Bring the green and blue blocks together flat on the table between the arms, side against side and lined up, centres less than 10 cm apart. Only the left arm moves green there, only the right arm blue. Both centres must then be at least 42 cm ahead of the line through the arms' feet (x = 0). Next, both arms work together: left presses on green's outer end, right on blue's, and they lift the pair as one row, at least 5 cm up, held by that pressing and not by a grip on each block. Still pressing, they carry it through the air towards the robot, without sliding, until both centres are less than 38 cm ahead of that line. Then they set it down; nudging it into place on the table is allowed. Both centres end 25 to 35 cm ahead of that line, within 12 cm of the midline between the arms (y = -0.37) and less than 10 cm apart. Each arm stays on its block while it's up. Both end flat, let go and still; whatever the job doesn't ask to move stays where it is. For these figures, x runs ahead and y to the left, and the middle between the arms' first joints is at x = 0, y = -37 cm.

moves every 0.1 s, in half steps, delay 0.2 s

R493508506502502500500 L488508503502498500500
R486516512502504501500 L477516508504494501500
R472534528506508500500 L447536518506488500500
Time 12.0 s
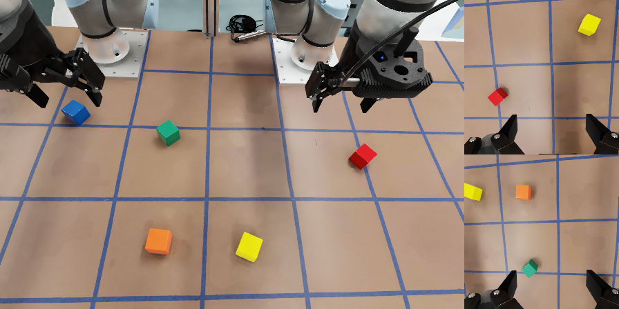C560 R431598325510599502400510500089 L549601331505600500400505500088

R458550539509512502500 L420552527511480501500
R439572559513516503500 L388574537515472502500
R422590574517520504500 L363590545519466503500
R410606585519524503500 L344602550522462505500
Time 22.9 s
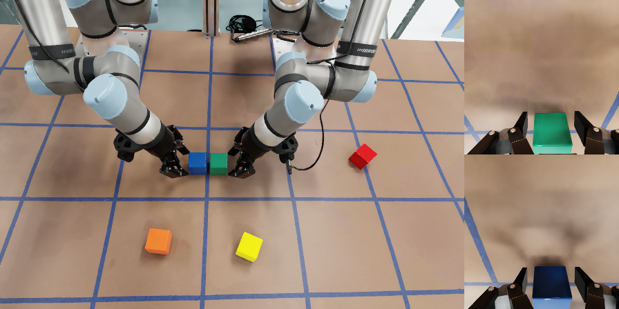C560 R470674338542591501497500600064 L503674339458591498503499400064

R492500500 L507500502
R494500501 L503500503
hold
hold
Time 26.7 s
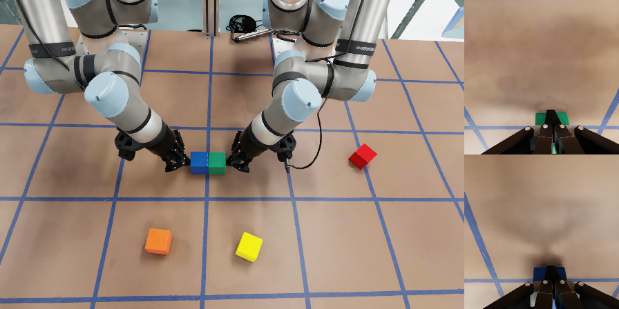C560 R472671338542591501497500600000 L500671339458591499503500400000

R502404501 L498404500
R502418501 L498418500
R502434501 L498432500
R502454501 L498454500
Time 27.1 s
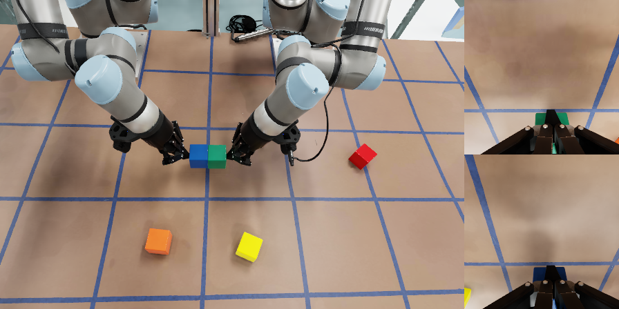C560 R472660338542591501497500600000 L500660339458591499503500400000

R502472501 L498470500
R502484501 L498482500
R502490500 L498490500
R502494500 L498494499
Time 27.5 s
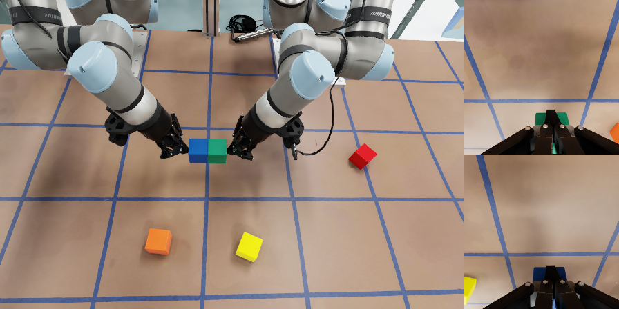C560 R472655338542591501497500600000 L500655339458591499503500400000

R502494500 L498496499
R502496500 L498496499
R502496500 L498496499
R502496501 L498496500
R502496501 L498496500
R502496501 L498496500
R502496501 L498496500
R502498501 L498496500
L498496500
L498496500
L498496500
R502498514 L497496513
R503498528 L497498528
R501498562 L495498561
R500498591 L494498590
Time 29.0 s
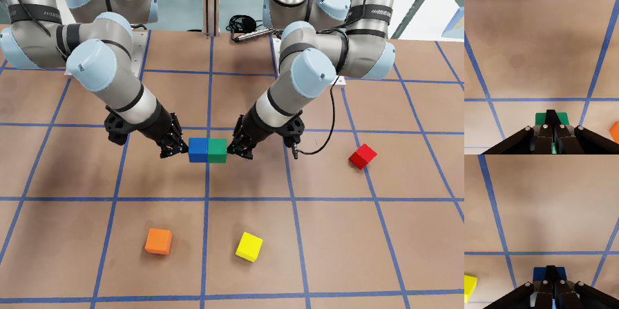C560 R472655339542591501497500600000 L500655340458591499503500400000

R499498620 L495498619
R500498638 L494498640
R499500651 L495500650
R501504657 L494504656
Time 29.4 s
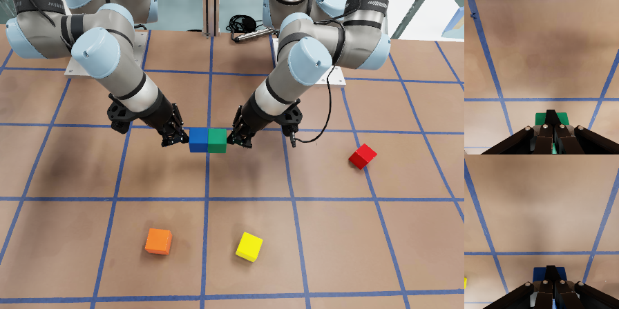C560 R472655350542591501497500600000 L500655351458591499503500400000

R501530640 L494530640
R500554622 L496554621
R501572586 L495570586
R502580557 L496580557
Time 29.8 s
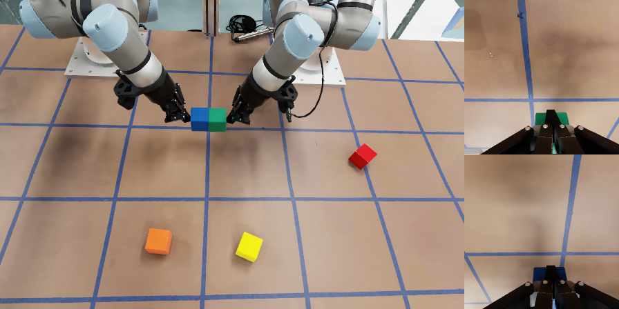C560 R472657367542591501497500600000 L499657368458591499503500400000

R502578532 L496576534
R502572518 L496572517
R502560510 L497560511
R503550505 L498550507
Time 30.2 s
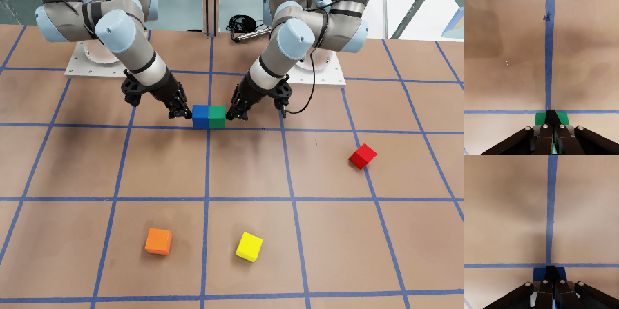C560 R472666374542591501497500600000 L499666374458591498503500400000

R503540505 L497540505
R503534503 L497534503
R503522503 L497524503
R503514503 L497514503
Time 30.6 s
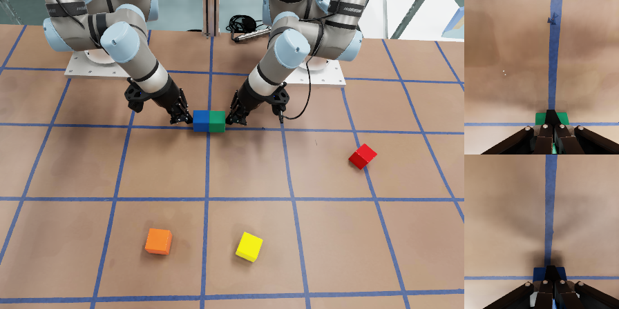C560 R472672374542591501497500600000 L499672375458591498503500400000

R503506503 L497508503
R502502501 L497502503
hold
hold
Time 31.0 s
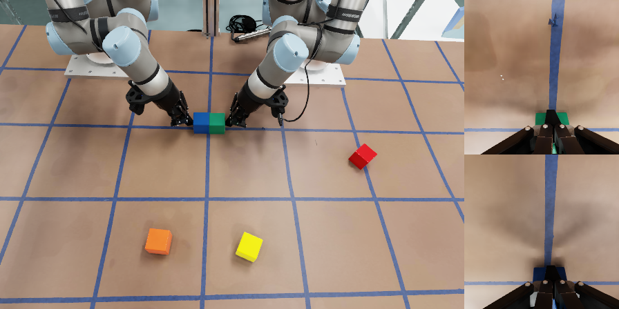C560 R472674374542591501497500600000 L499674375458591498503500400000

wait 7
R499500502 L500500502
R494500501 L505500503
R484496502500500498519 L517496502500502502519
R471492501500500500519 L530492503500502502519
R454468499500500500540 L546468503500500500540
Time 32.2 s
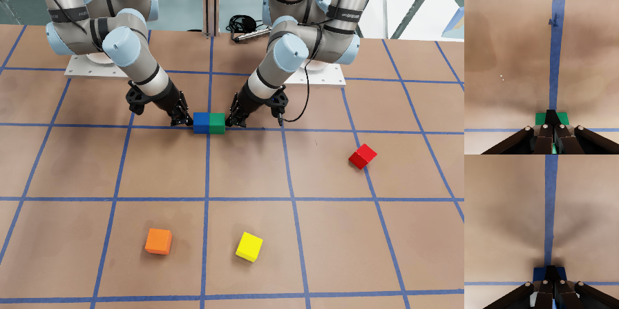C560 R471674374542591501497500600000 L499674375458591499503500400000

R442446500500500500540 L558446502500500500540
R436414500500500500540 L565414502500500500540
R432390501500500500540 L567388504500500500540
R438382501500500500540 L561380503500500500540
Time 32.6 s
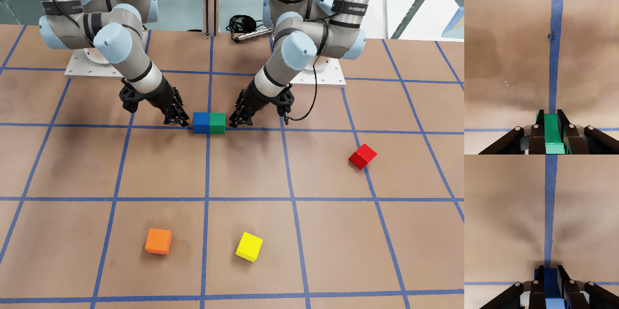C560 R466670374542591501497500600035 L505670375458591499502500400027

R446380499500500500540 L554378501500500500540
R459398500500500500533 L542400502500500500540
R469418500500500500529 L532420502500500500534
R480446501500500500515 L521446501500500500525
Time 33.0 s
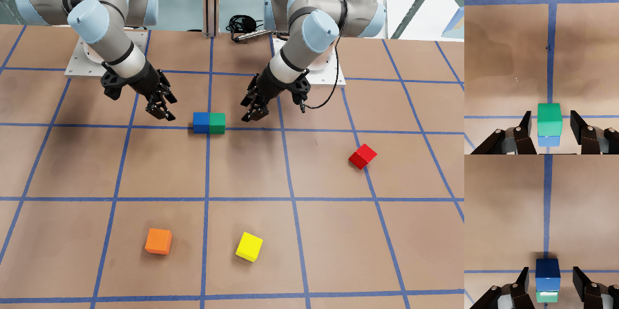C560 R459656374542591501497500600074 L512656375458591499502500400063

R488466501500500500508 L513466501500500500515
R494482500 L506482500500500500506
R496490499 L504490499
R498496499 L502496500
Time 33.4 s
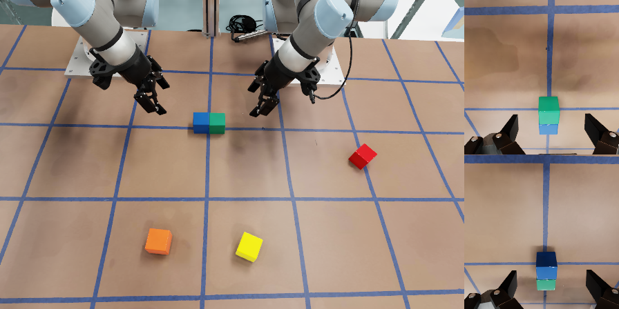C560 R457650374542591502497500600088 L514650376458591499502500400088

hold
hold
hold
hold
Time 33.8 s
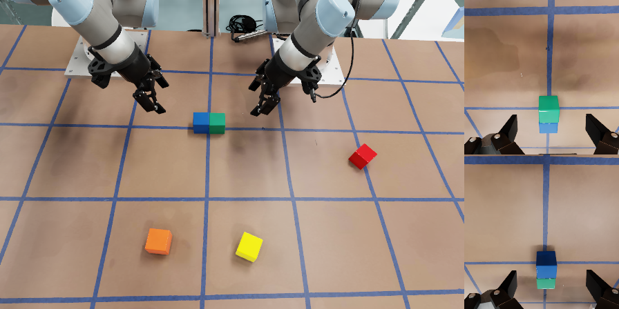C560 R456649374542591501497500600088 L514649376458591499502500400088

hold
hold
hold
hold
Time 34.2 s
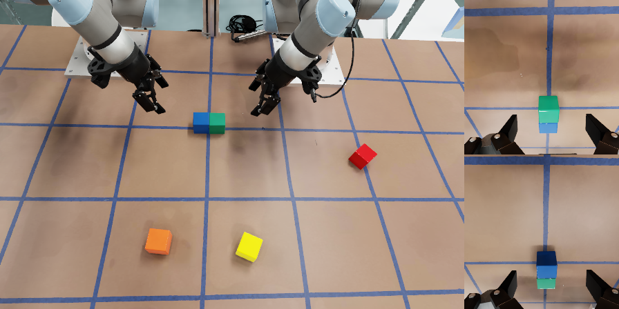C560 R456649374542591501497500600088 L514649376458591499502500400088

hold
hold
hold
hold
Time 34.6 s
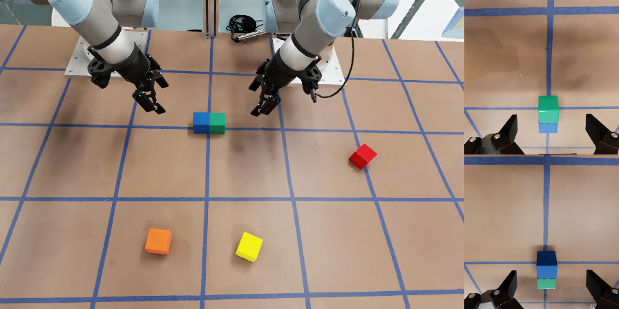C560 R456649374542591501497500600088 L514649375458591499502500400088

hold
hold
hold
hold
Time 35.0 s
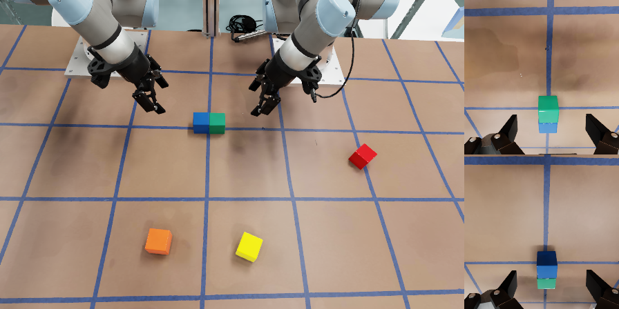C560 R456649374542591501497500600088 L514649375458591499502500400088

done
